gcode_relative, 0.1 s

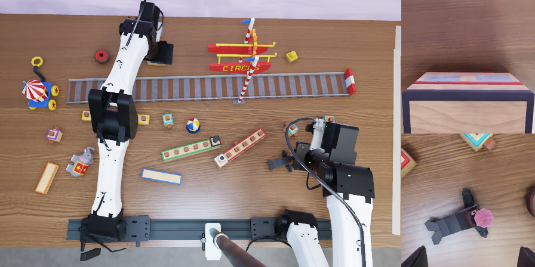R 205 -282 168, 42 -6 -91, -16 -99 -1, 48. L 566 157 47, 27 -3 -96, -8 -100 1, 91. Camera 40 21 912, 28 -2 -96, 0 -100 2

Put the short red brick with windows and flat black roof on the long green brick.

T1 G91 G1 X0.0 Y0.0 Z0.0 A0.0 B0.0 C0.0 S47.3
T2 G91 G1 X-0.3 Y-0.1 Z-0.7 A0.0 B0.0 C0.0 S91.2
